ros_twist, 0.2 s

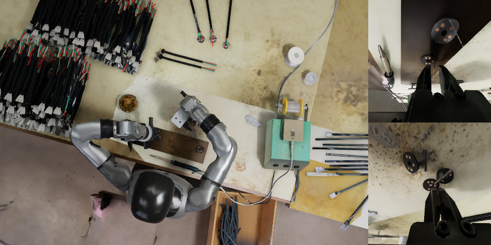R 323 -29 20, 13 -8 -99, 43 90 -2, 1. L 183 70 24, 13 -39 -91, 94 35 -1, 12. Camera 112 -58 1452, 10 3 -99, 28 -96 0

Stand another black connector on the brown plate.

right_twist: {linear: {x: 0.000, y: 0.000, z: 0.000}, angular: {x: 0.00, y: 0.00, z: 0.00}}
right_gripper: {position: 0.000}
left_twist: {linear: {x: 0.001, y: -0.002, z: -0.001}, angular: {x: 0.00, y: 0.00, z: -0.02}}
left_gripper: {position: 0.014}
